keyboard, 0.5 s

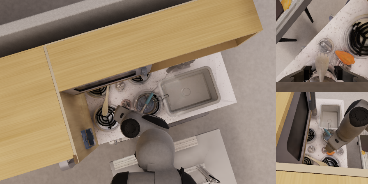R -2 1282 -26, 9 99 11, -88 3 47, 48. Camera 1348, 0 100 7, 100 0 0

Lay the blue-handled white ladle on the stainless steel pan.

> a4 r60 w14 i6 j2
